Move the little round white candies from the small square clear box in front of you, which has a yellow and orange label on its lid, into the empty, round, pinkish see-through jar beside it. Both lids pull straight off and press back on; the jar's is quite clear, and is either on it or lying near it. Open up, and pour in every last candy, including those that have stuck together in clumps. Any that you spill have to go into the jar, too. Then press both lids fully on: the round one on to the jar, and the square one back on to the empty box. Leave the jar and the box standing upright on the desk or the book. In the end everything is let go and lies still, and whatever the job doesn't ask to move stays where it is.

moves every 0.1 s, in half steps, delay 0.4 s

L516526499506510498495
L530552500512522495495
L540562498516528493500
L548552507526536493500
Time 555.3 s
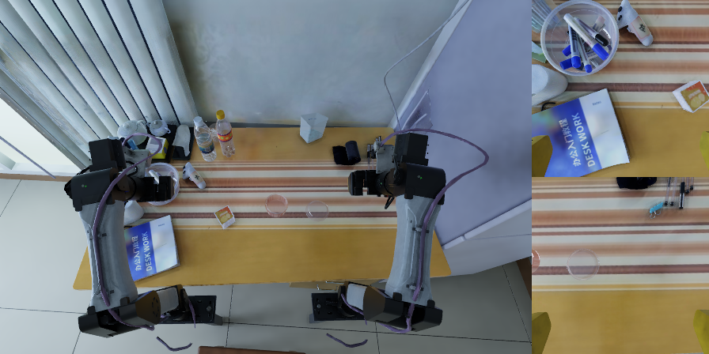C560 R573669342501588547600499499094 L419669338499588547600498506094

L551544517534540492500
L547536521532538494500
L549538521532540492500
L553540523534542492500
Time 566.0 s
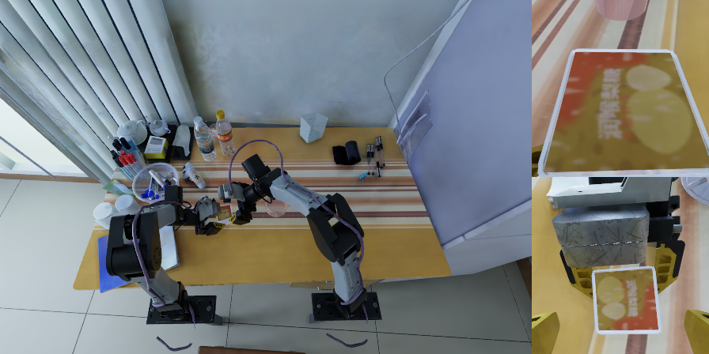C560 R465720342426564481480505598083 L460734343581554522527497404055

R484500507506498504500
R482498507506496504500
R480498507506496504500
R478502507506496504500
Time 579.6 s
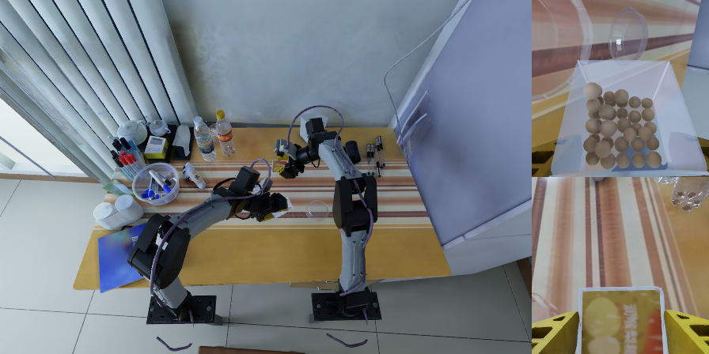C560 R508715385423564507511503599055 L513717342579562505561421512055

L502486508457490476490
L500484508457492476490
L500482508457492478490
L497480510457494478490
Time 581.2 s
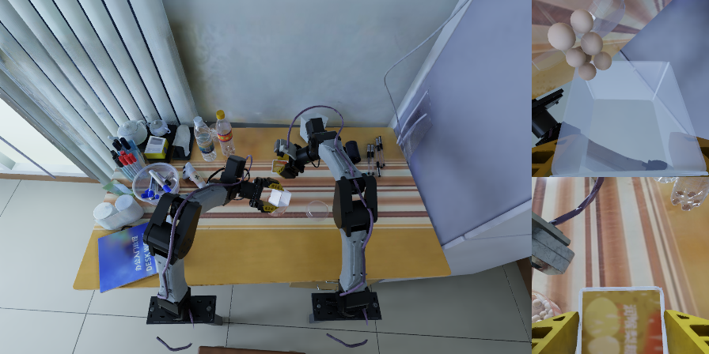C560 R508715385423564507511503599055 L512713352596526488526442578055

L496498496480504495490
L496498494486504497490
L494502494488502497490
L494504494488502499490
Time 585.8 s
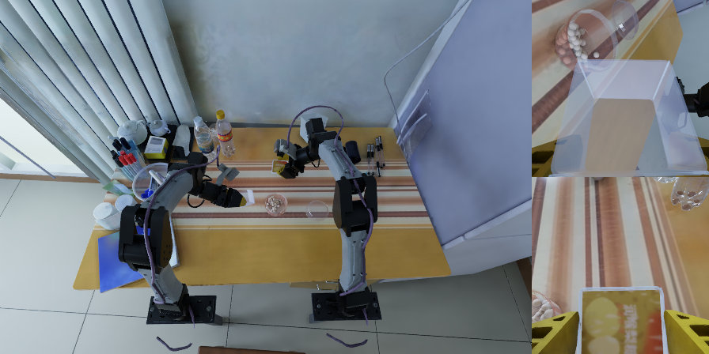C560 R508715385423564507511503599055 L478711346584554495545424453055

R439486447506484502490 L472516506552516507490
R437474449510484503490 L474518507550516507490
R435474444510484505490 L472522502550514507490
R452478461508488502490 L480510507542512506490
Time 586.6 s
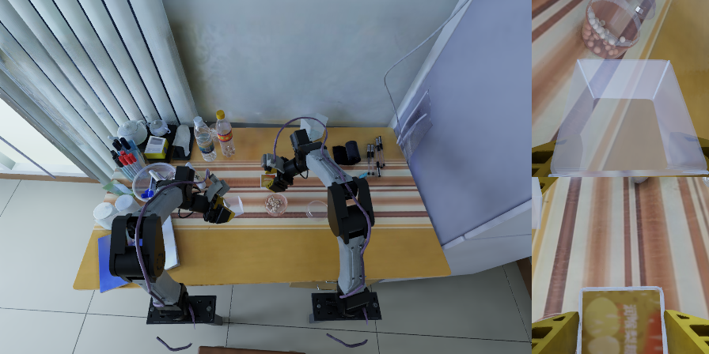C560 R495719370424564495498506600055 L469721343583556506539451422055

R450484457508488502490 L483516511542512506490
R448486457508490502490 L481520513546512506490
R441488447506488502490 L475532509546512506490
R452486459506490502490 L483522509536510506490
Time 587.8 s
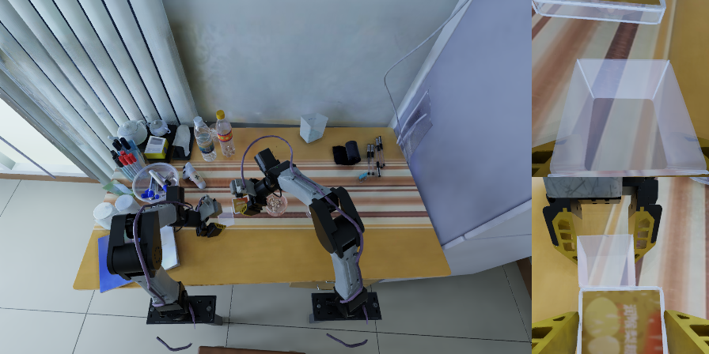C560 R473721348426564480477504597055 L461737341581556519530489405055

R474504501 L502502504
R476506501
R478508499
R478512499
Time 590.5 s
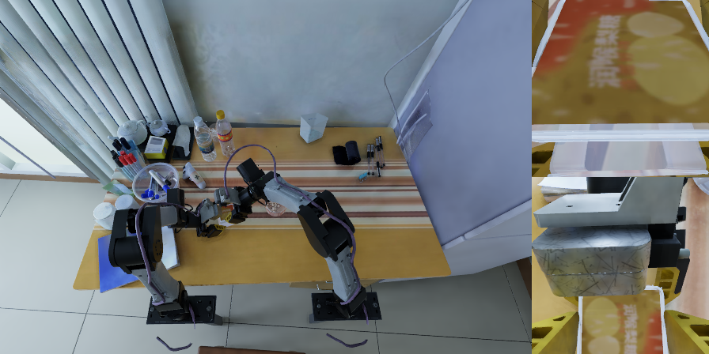C560 R462724343425564481477503597055 L460740343581554522527497404055

R486510495494496498490 L500500500500500500535
R486514495494496498490 L500500500500500500523
R493520490494496498490
R503524486494496498490
R505526488494498498490
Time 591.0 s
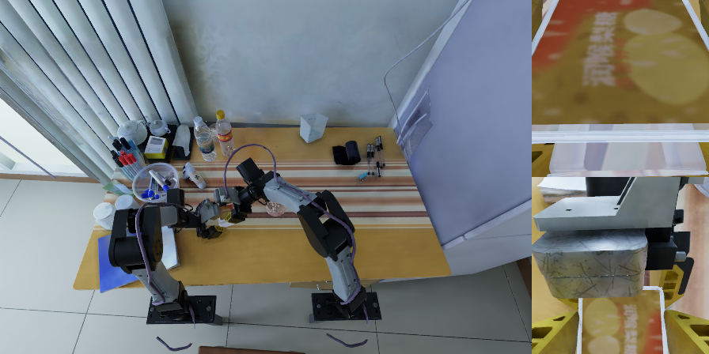C560 R461724343425564481477502597055 L460740343581554521527497404077

R505532488494498498490
R505536488494498498490
R505536488
R507534488
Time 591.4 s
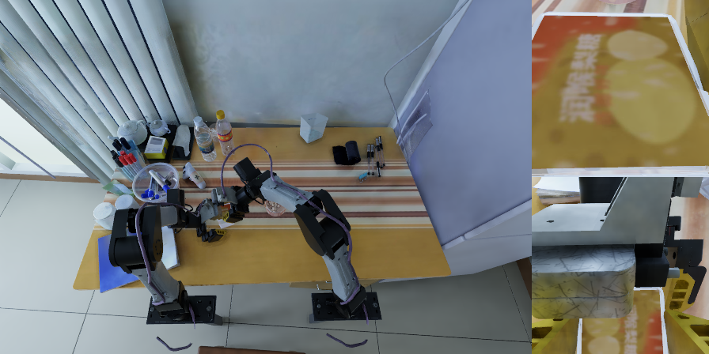C560 R459725344426564480476503597055 L460740343581554521527497404088

R505532488
R505528488
R507528488
R507528486494498498490
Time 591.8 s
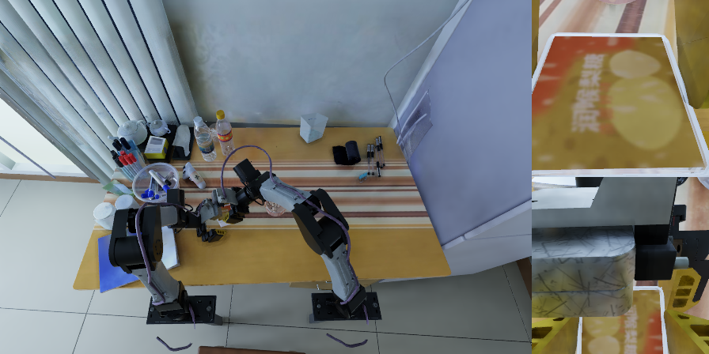C560 R459728344426564479476503597055 L460740343581554521527497404088

R509528484494498498490
R509522484494498498490
R509516484494498496490
R509516486494498496490
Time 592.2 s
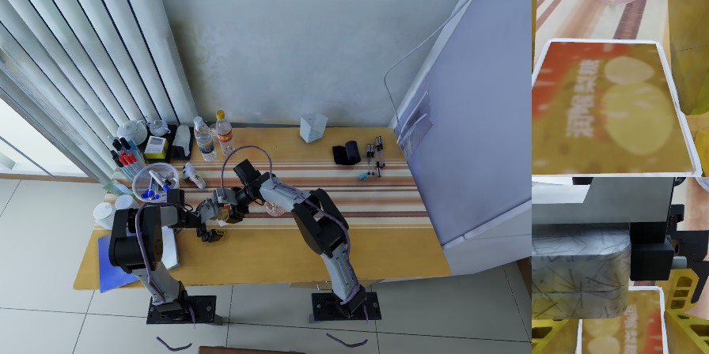C560 R459728344425564480476502597055 L460740343581554521527497404088

R511516487494498496490
R509514486494498496490
R509514486494498496490
R509516486494498496490
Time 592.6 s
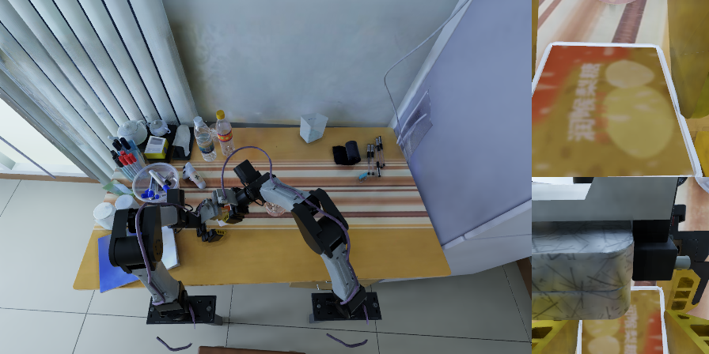C560 R458728344425563480475502597055 L460740343581554521527497404088

R511516487494498496490
R509514486494498496490
R509514486494500496490
R509514490494500494490
R506510492496500496490
R502504498
R502504498
R502504498
R502504498
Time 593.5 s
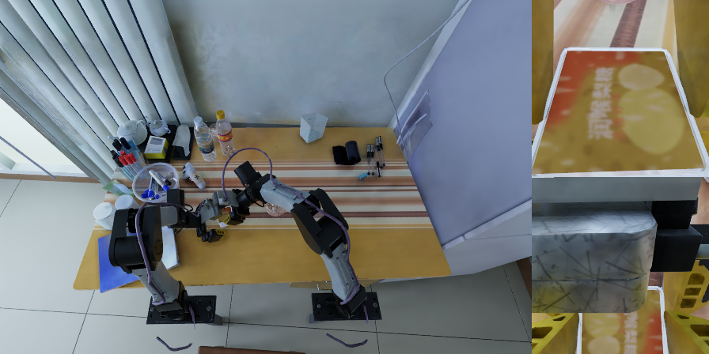C560 R459730343425563478475503597055 L460740343581554521527497404088

R502504498
R502504498
R502504498
R502504498
R502504498
R502504498
R502504498498500498530 L488488497500496500500
R502504498498500498530 L476476495500490500500
R510474505498502498531 L454452490500480500500
R511428517506504506511 L439436483500472500500
R519384527511510511506 L435416472496478498500
R526348535517514515500 L440406463492488498500
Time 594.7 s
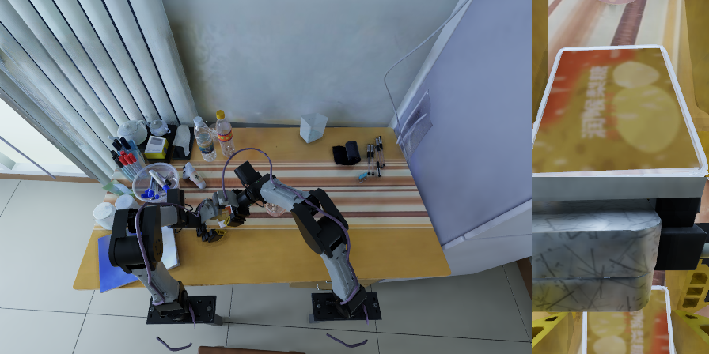C560 R461732341428565476475508596082 L459739343581554523529497404088

R516352541521512519500 L466436466488496495500
R534380538521520517500 L490466471490502495500
R550420531517528513500 L508494470488504493500
R567446526514532509500 L509502478490504495500
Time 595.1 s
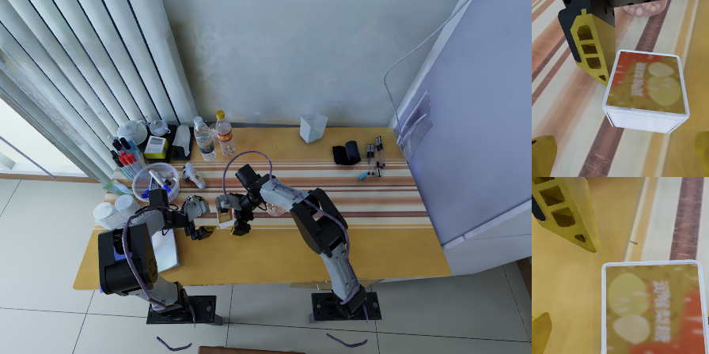C560 R465732338432568473477516596093 L449728343577554535540502408088

R572446534518538509500 L507500486494502496500
R568438544523540511500 L505500490494502496500
R560436543525538513500 L502500494
R562436543525538513500 L502500496
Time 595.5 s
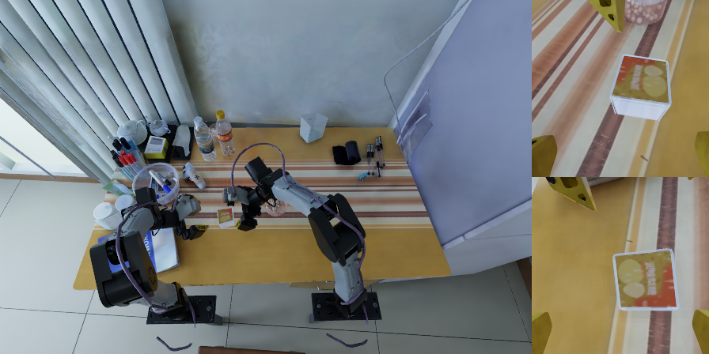C560 R475723338431570481489517598093 L446722340577554534541500409088

R564440545525540511500
R556444543525536511500
R560442543526538509500
R564442544528538509500 L500500504
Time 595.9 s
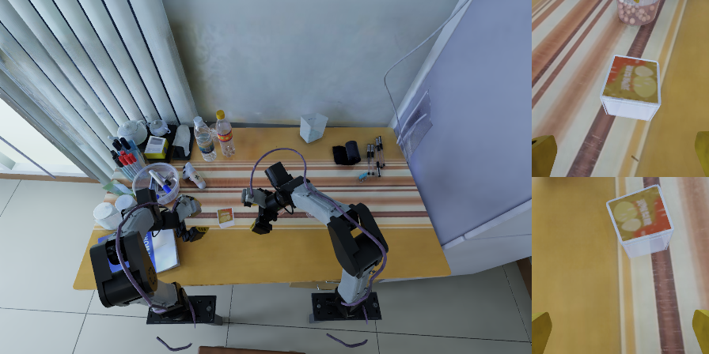C560 R488722339432573493509517598093 L447722339578554532540497408088

R564444544526538507500
R570444544526538507500
R572446542526538505500
R570452538526536505500
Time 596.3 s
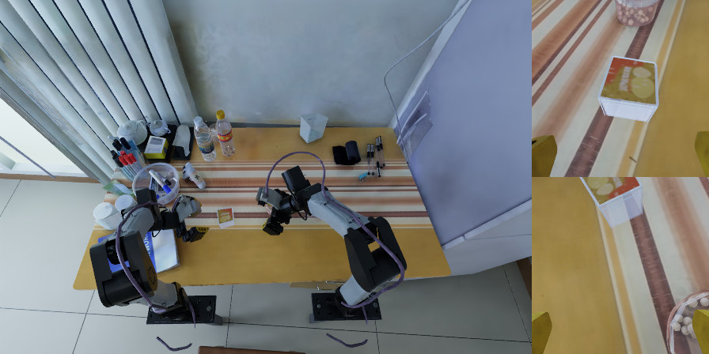C560 R499722339434575504525516595093 L447722339578554532540497408088

R572454536524538503500
R576458536524540501500
R570458536522536501500
R574468532522538499500
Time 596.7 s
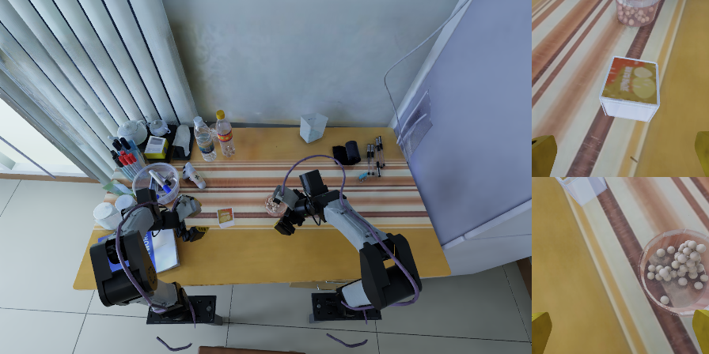C560 R512721340439577518544514589093 L447722339578554532540497408088

R576476532522540499500
R566480530522534499500
R564488536524536499500
R558492541528534498500
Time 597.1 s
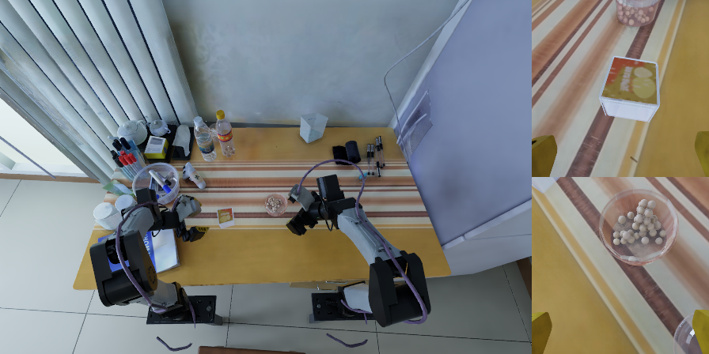C560 R526721341448580530562511577093 L447722339578554532540497408088

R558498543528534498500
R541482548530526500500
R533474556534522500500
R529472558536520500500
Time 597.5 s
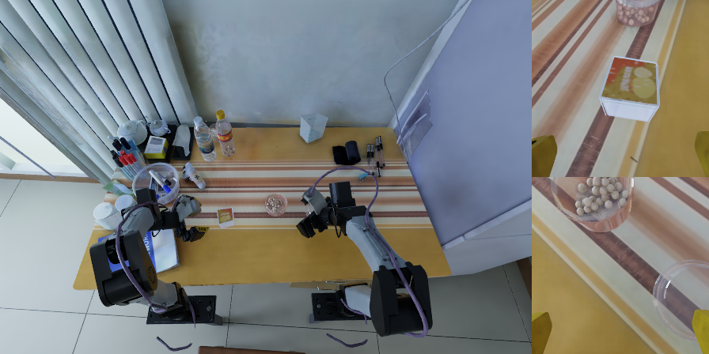C560 R537727339457583536576511564093 L447722339578554532540497408088

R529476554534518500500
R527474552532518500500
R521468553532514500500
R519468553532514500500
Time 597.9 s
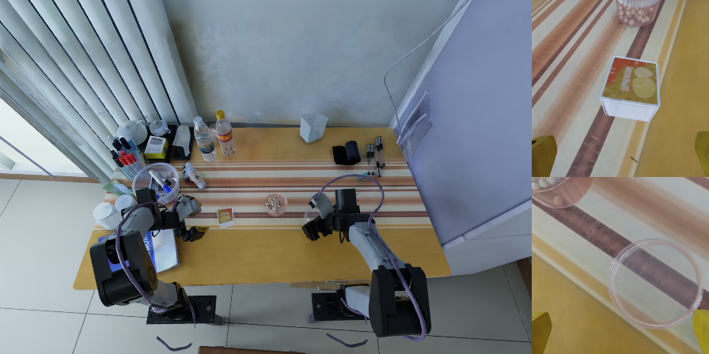C560 R542731339464585539582509556093 L447722339578554532540497408088

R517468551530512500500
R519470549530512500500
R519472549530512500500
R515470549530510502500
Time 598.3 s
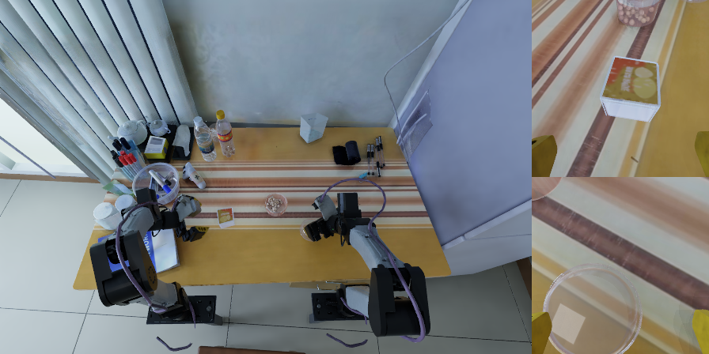C560 R546735339469585542587507549093 L447722339578554532540497408088

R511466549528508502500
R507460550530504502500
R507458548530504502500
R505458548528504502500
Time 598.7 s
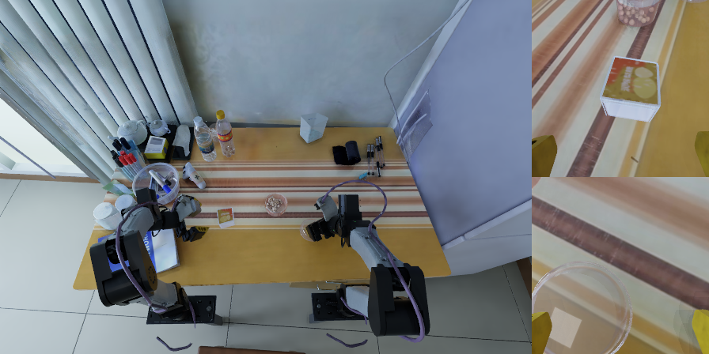C560 R548737339472585544589506546093 L447722339578554532540497408088

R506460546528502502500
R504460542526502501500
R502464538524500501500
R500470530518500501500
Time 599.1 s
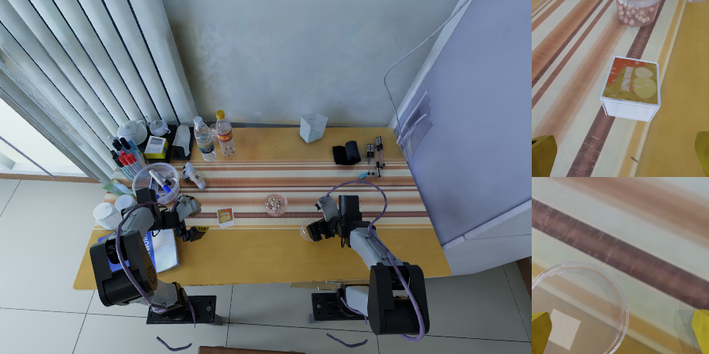C560 R549737340472585545589505544093 L447722339578554532540497408088

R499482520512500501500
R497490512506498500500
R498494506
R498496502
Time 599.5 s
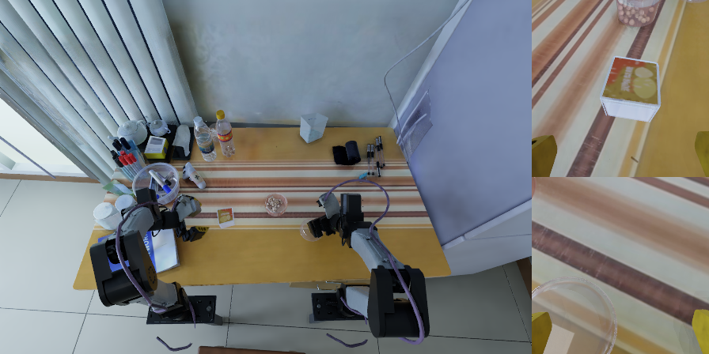C560 R549733344473580553590502544093 L447722339578554532540497408088

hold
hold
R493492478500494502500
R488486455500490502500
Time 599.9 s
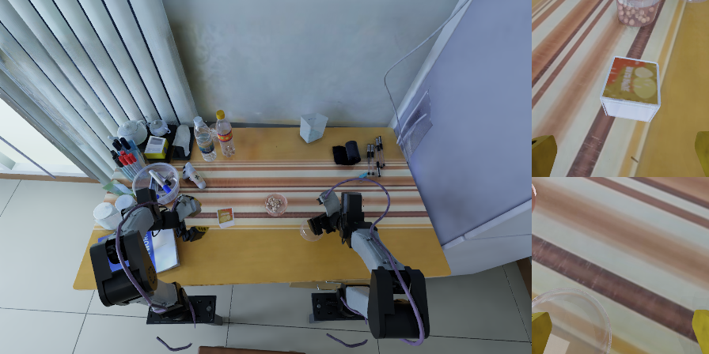C560 R549732345473579555590500544093 L447722339578554532540497408088

R490490455498492502500
R489512441492490500500
R488530433486490499500
R488536427484488499500
R491528443486490499500
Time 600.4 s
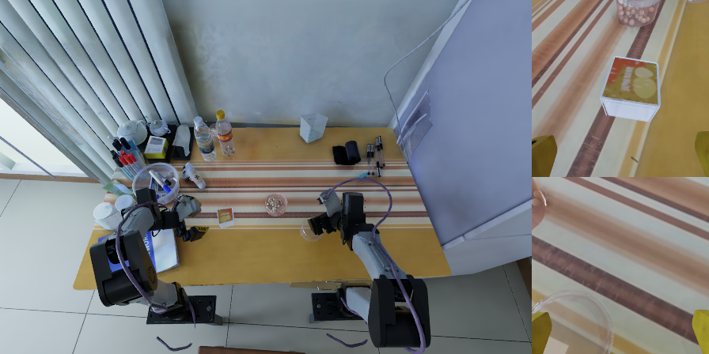C560 R549727344471575560589498546093 L447722339578554532540497408088

R489526453488490499500
R490530455486492499500
R490532453486492499500
R490530455488492499500
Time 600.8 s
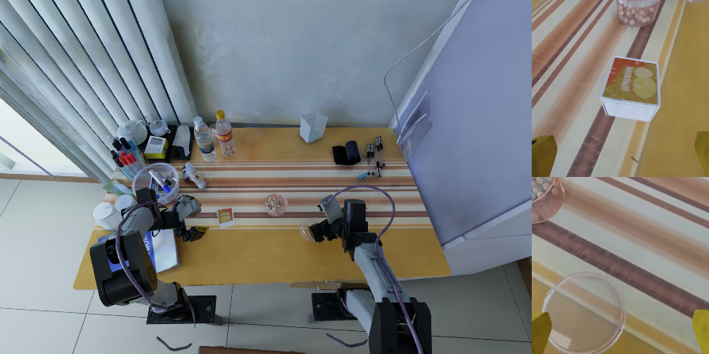C560 R548727338470575558588498548093 L447722339578554532540497408088

R490530457488492501500
R490530457488492501500
R490528457488492501500
R492526464490494499500
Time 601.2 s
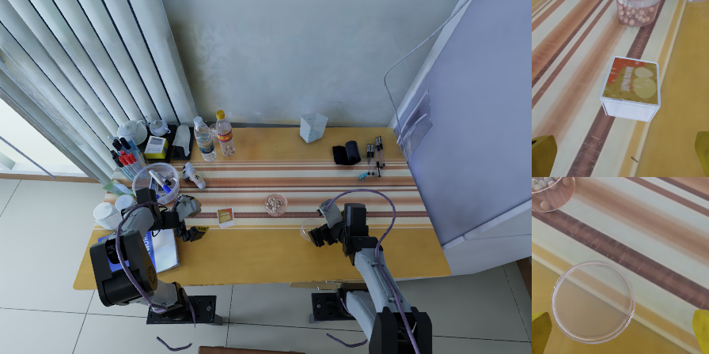C560 R548728335469576557587498550093 L447722339578554532540497408088

R492526470490494499500
R493526476488496499500
R495526478488496499500
R495524478488496499500
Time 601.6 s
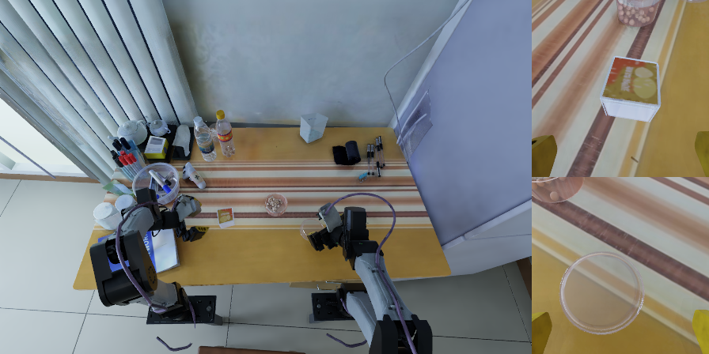C560 R547729332467576556586499552093 L447722339578554532540497408088

R495524478488496499500
R495522480490496499500
R497516484492498500500
R498508492
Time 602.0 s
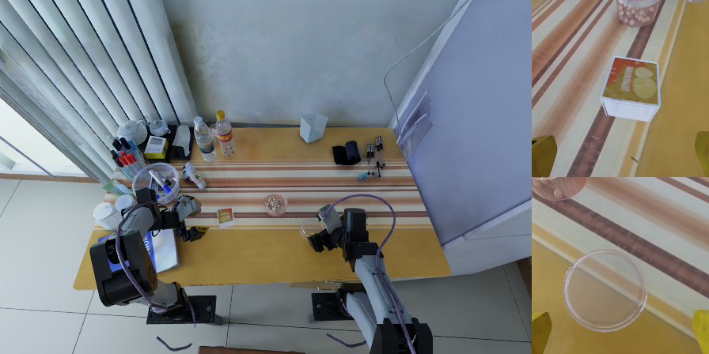C560 R546729331467576556585499552093 L447722339578554532540497408088

hold
hold
hold
R496514504
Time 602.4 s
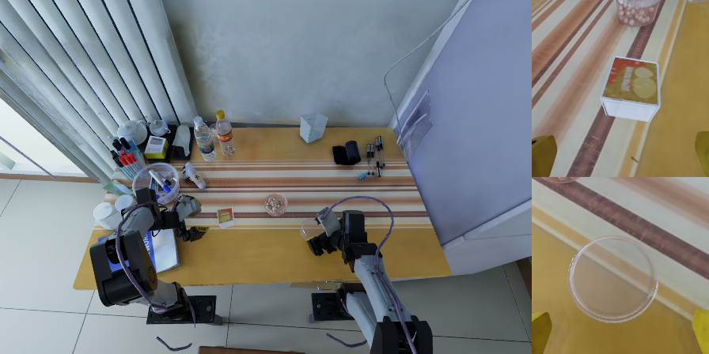C560 R546732328466579552584501554093 L447722339578554532540497408088

R494530506500496500500
R489538511
R489532523506496500500
R484512535512494501500
R484496545516494501500
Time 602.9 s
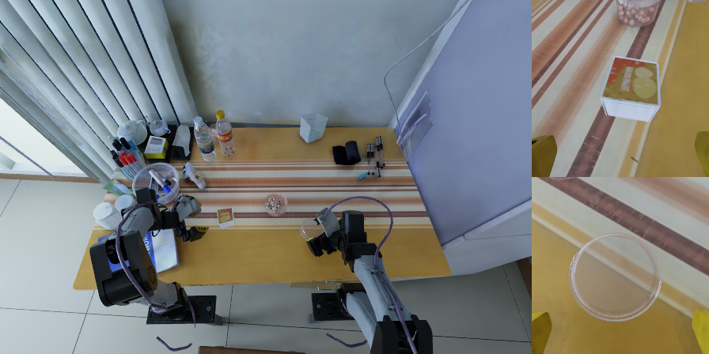C560 R545734328466580550584502554093 L447722339578554532540497408088

R481488547516492501500
R482484545514494503500
R484482543512494503500
R486482539510496503500
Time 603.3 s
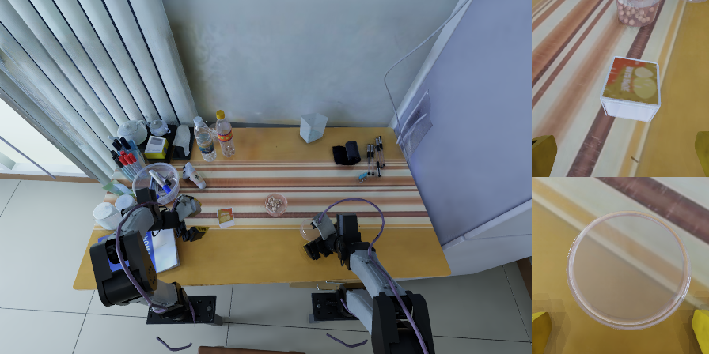C560 R543741328464582545582504557093 L447722339578554532540497408089

R486482537510496501500
R484482537510494501500
R486482535508496500500
R492482532508498500500
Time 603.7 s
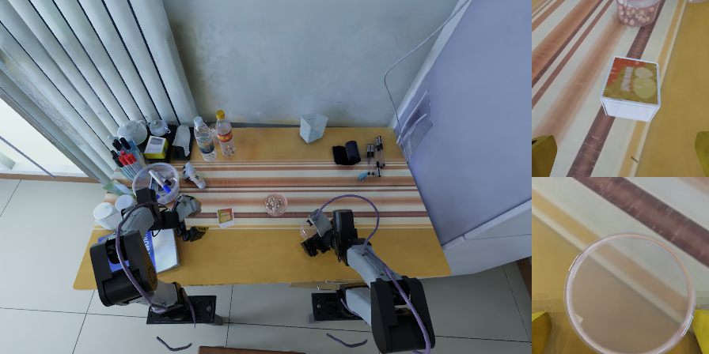C560 R541742331462581545580503560093 L447722339578554532540497408089

R495482526510500503500
R497482524510500503500
R497482522510500503500
R499484522508500500500
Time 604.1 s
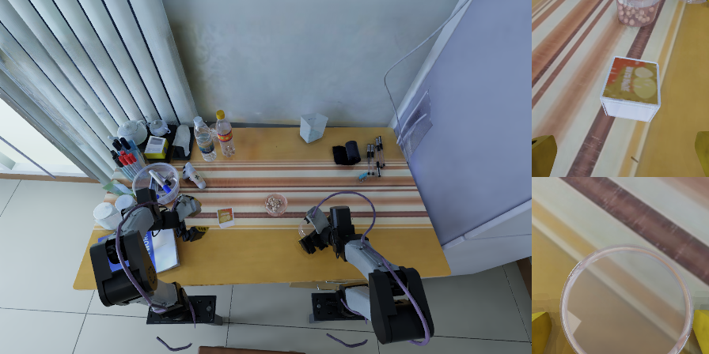C560 R539742333461581544578503563093 L447722339578554532540497408089

R499484520508500500500
R499488516506500500500
R500494508
hold
